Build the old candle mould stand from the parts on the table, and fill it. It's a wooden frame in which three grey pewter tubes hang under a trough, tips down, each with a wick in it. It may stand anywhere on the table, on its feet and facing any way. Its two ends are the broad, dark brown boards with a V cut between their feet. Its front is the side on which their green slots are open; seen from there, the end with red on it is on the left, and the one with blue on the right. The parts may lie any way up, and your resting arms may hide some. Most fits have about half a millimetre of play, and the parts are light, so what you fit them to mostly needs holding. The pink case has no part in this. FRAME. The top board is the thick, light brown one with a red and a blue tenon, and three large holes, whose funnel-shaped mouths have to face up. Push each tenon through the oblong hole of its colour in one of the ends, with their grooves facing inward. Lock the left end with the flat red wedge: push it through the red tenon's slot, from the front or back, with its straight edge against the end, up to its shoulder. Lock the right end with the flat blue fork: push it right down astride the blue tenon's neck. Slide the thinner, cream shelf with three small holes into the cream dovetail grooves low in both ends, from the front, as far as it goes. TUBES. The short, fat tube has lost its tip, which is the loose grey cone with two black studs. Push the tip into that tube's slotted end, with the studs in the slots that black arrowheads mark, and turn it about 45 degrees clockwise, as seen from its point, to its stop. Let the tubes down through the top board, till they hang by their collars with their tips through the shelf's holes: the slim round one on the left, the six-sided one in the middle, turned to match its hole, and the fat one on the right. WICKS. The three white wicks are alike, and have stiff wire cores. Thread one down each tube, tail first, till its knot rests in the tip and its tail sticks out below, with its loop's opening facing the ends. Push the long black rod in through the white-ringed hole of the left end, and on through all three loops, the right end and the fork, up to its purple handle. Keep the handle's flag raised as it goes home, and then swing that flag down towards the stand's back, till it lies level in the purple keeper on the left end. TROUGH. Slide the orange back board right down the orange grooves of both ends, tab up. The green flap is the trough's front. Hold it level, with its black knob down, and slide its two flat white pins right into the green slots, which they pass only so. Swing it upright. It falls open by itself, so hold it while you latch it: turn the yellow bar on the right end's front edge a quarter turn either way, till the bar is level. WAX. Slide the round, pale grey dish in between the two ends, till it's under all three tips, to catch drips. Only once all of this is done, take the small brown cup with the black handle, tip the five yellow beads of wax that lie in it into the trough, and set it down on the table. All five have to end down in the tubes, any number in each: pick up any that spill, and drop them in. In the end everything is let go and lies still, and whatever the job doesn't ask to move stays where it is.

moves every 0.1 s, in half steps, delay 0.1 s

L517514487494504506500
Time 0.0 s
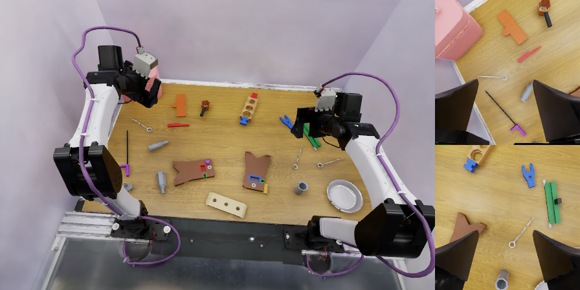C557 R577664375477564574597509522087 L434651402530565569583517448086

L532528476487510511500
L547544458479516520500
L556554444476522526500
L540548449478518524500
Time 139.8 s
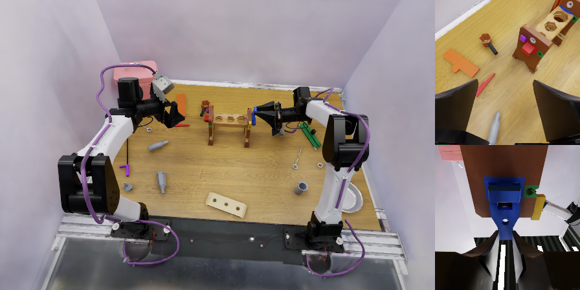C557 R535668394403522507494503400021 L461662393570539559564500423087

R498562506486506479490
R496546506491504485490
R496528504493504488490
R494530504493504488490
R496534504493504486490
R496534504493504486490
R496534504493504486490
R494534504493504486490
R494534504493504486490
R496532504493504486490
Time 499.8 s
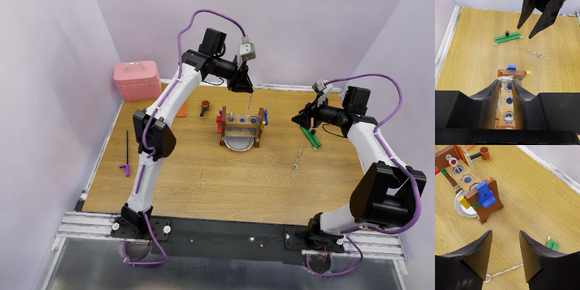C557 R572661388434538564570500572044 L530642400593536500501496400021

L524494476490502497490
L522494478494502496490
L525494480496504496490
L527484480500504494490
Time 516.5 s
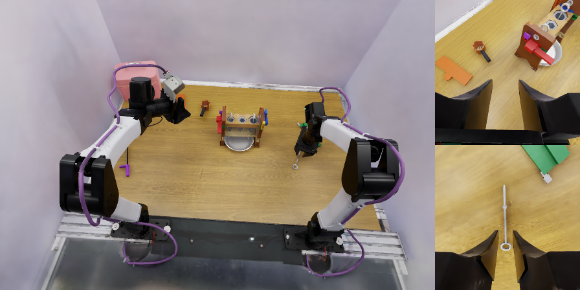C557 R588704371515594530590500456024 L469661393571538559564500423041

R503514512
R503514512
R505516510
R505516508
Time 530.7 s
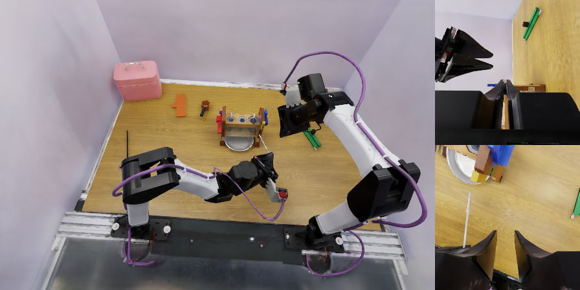C557 R560667372473586544592509538029 L547671349584515553497597477004

R514476559548468523500 L459484543471472518497
R508474554544470519500 L484472551477470512497
R508474550541472517500 L500452554480472499497
R509478543539474517500 L508448556484472495497
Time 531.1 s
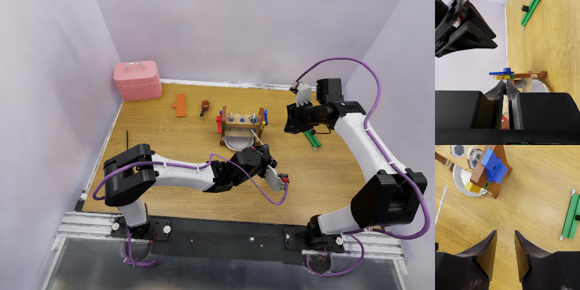C557 R564666378460574555586510550029 L543664355577525559495594466004

R511476541539474517500 L516452557485474493497
R506478534533480514500 L509478545488478497497
R506476534533480514500 L509478545490478495497
R506476534535478513500 L510470547489478493497
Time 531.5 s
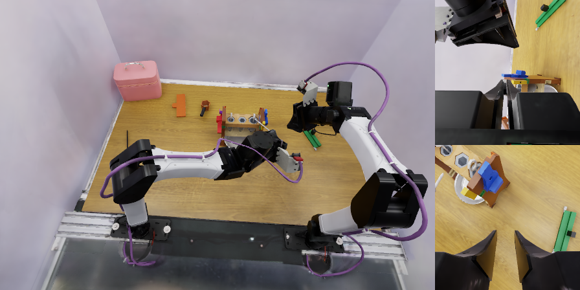C557 R567665382451563560581509557029 L548655362573524564505592461004

R514476533537478515500 L520450559491476487497
R512478529531482512500 L512458547493480488497
R512478527533480512500 L506458548493478486497
R512478525533478512500 L506460550491478487497
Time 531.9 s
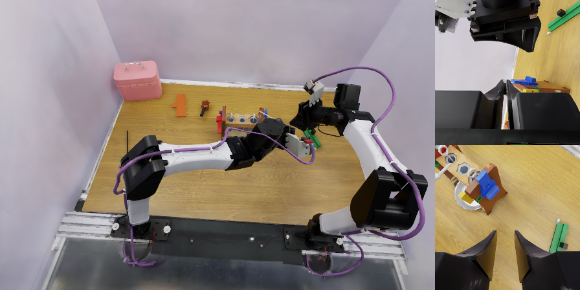C557 R569663385444553563577506563029 L552648369569520569515590459004

R520484525535476513500 L513448561491474485497
R516490521527480512500 L509438568491472481497
R503494518521484509500 L501440568490472479497
R495500512512488505500 L497450562491474481497
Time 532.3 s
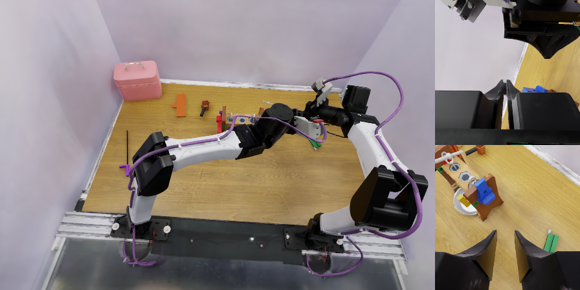C557 R572661387438542566573502568029 L556638378564515575529586458004

R497504508508490503500 L493452563490472479497
R499506508504494504500 L489452565490472477497
R498508506504494504500 L486460555491474481497
R500510506 L476460558488472477497
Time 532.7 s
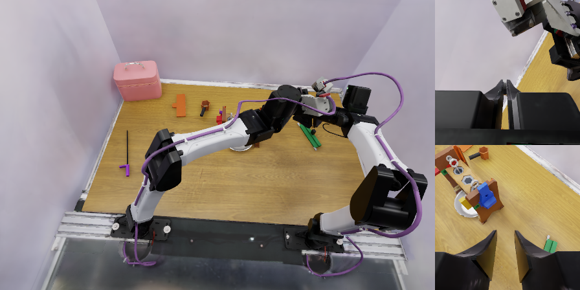C557 R571660388435539565571500571029 L558628388557509581545580460004

R502508504 L468460560484470471497
R504502504 L460470559479468465497
L450486556475466464497
L443514544469466466497
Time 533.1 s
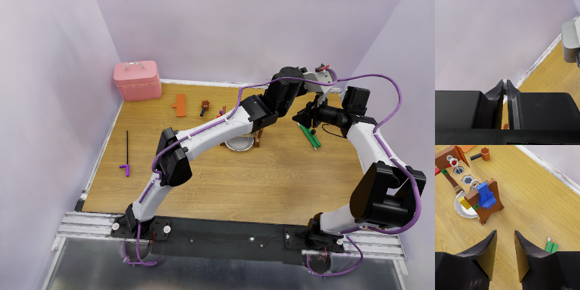C557 R572661389433537564569500572029 L555620397548504587562569463004

L444532532465466466497
L443548520463468467497
L443556512463468467497
L438562507463466467497
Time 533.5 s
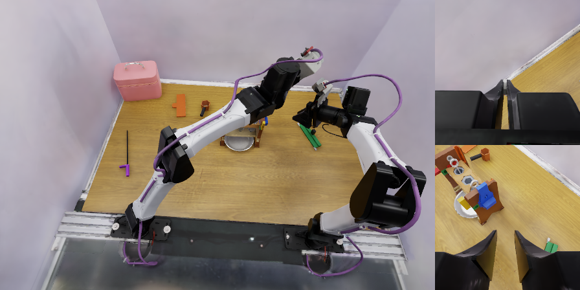C557 R572661389433537564569500572029 L549622402537509592578551464004

L432566499461464467497
L423558492463462465497
L415542486467460462497
L408526481473458460497
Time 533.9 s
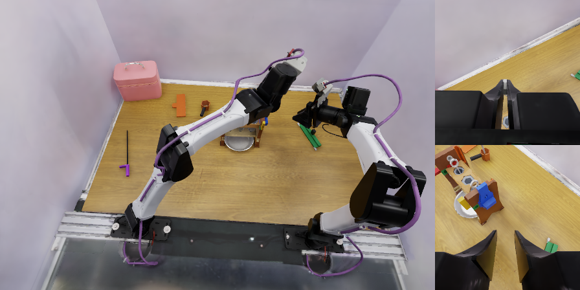C557 R572661389433537564569500572029 L543636404526523594589533468004

L406516479477456458497
L424500482486466469497
L429502483488468473497
L435504483490470477497
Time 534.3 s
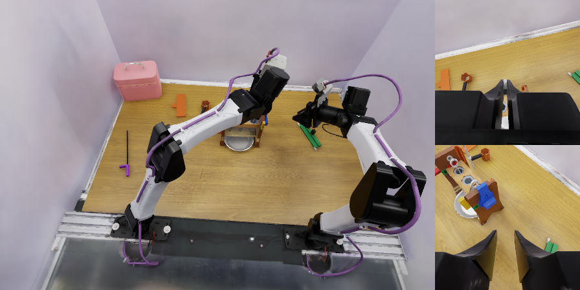C557 R572661389433537564569500572029 L535642402516531594597514479004

L434512481491470481497
L441502484493474484497
L447496488497478488497
L451492490497480492497
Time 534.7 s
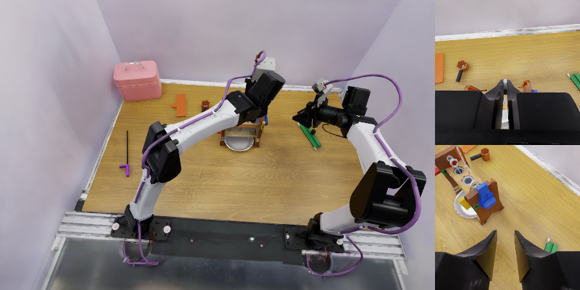C557 R572661389433537564569500572029 L530647401510535593599503488004

L453492489500482496497
L459490491502486498497
L461494491502488500497
L465494493502490500497
